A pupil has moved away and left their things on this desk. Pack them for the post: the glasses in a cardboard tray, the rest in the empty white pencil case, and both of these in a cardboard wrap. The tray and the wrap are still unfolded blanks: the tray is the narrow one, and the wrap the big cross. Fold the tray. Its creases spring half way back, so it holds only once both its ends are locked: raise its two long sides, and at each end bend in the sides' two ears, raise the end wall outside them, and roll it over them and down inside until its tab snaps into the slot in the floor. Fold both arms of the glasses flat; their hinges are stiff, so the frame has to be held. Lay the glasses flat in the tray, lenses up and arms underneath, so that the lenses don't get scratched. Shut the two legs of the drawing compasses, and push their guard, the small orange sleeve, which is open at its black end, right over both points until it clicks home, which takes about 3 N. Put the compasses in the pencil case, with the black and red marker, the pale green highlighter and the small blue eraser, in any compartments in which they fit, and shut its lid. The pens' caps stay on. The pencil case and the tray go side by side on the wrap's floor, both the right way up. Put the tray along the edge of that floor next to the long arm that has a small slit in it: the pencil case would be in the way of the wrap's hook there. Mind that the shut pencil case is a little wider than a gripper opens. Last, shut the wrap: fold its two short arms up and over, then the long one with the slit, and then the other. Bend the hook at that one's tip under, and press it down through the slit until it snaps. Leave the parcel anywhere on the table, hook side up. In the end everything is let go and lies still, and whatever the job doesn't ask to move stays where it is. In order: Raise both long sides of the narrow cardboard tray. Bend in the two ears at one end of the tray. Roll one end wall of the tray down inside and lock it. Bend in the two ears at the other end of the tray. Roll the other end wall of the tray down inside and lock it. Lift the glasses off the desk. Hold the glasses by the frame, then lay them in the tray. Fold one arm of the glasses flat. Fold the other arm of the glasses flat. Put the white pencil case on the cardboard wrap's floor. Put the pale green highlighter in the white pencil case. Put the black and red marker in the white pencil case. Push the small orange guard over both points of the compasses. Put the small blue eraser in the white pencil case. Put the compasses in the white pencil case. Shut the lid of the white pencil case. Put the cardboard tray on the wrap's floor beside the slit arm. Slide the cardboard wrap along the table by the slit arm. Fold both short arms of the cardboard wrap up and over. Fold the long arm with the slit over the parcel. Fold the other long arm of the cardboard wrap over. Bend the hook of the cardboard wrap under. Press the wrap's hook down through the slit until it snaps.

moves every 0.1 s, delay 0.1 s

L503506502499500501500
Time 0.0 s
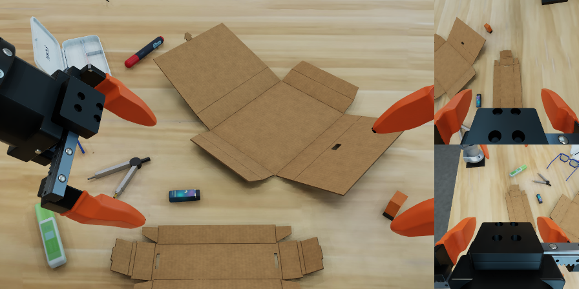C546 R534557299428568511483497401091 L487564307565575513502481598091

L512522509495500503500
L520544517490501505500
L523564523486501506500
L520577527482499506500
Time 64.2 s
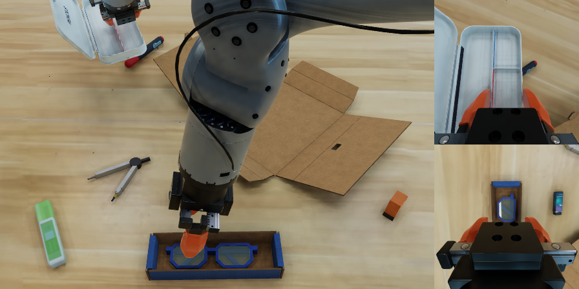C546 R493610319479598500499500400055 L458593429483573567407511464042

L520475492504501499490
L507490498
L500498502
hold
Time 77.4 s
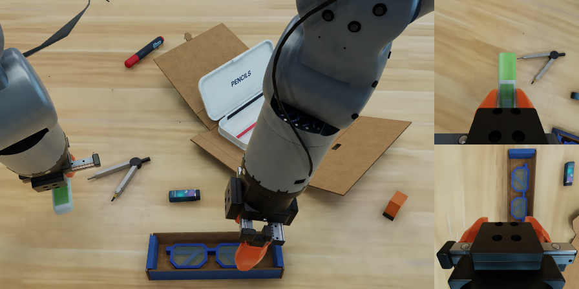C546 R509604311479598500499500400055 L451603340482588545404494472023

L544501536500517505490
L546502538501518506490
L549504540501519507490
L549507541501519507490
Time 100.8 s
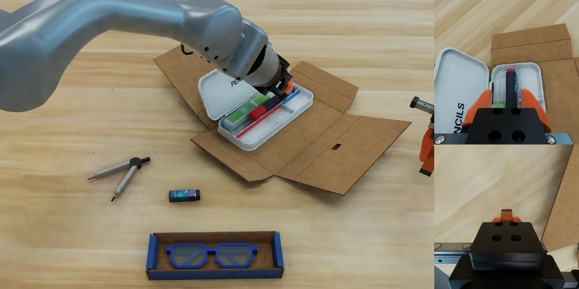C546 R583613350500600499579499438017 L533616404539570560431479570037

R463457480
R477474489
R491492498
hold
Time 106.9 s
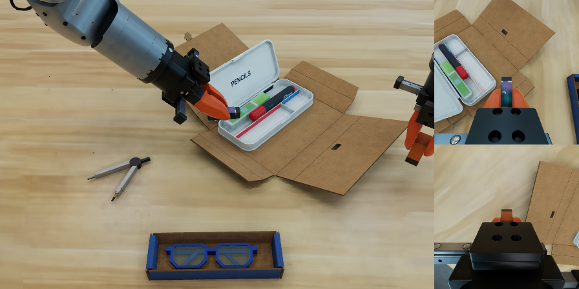C546 R571600344500600500579500439017 L506600364569572505493500600014

L519511528500491503490
L528517538500487504490
L536520544500484504490
L541523547500481503490
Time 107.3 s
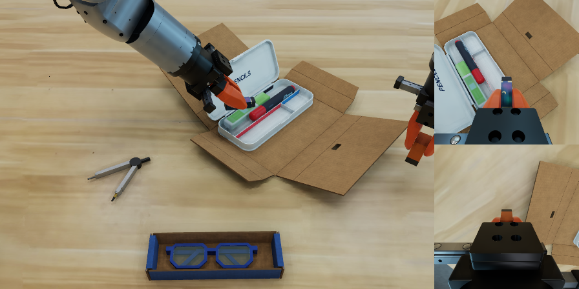C546 R571600344500600500579500439017 L517606380563576518473499596014

L544524545501480502490
L544525541501479500490
L542524535501480498490
L537521528502482497490
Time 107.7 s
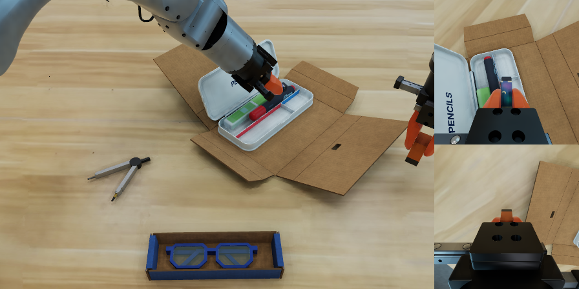C546 R571600344500600500579500439017 L532613396555576535447498585014

L532518520502484497490
L525513512502488497490
L515508506501494497490
L506503502
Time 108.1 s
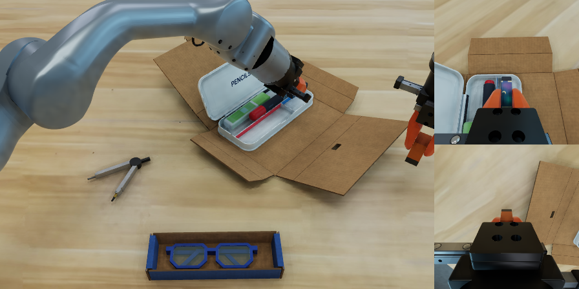C546 R571600344500600500579500439017 L543620404549572548430500571014

hold
hold
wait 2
L500505501
L500511501
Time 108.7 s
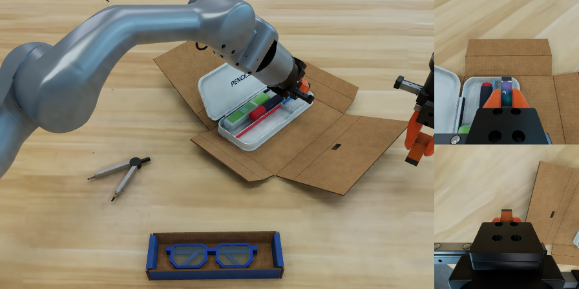C546 R571600344500600500579500439017 L544620404550572549430500571014

L498516500
L498511500
L498507500
L499503500500499501514
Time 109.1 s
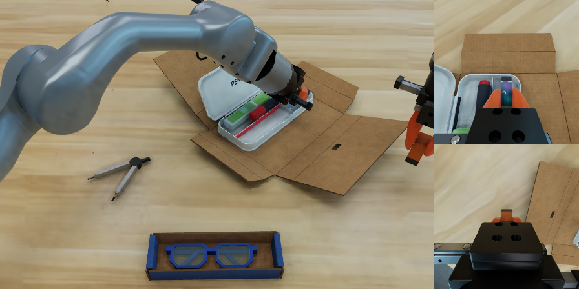C546 R571600344500600500579500439017 L544624404550572549430500571014

L499502500500499501508
L500501500500500500505
hold
hold
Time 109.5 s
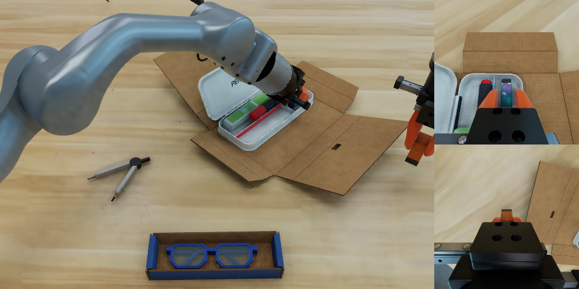C546 R571600344500600500579500439017 L544625405549572549429500571022

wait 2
L500494499
L500486500
L501476501501500500512
L502472501501500499512
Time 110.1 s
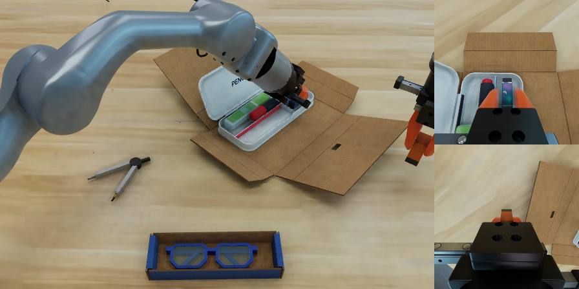C546 R571600344500600500579500439017 L543621404548573549429499571026

L489464493501500499537
L475457485501500499531
L468452483501500499518
L466453485
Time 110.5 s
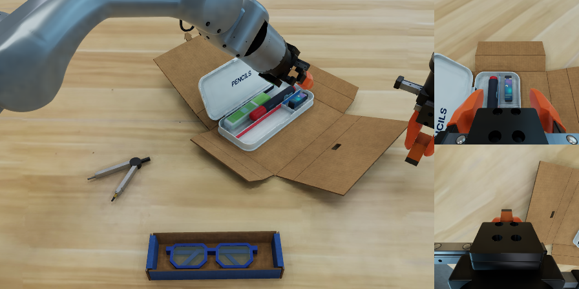C546 R571600344500600500579500439017 L537609400549572549429500571061

L466453485
L466453484
L466453483
L467453484
